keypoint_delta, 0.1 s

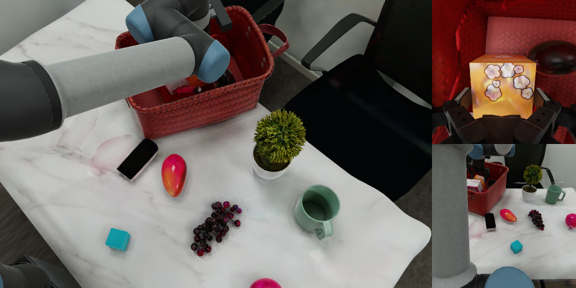R -51 789 662, 0 99 11, 40 10 -91, 85. Camera 896, 0 89 45, 100 0 0

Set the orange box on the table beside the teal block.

R500524503500499500500499500
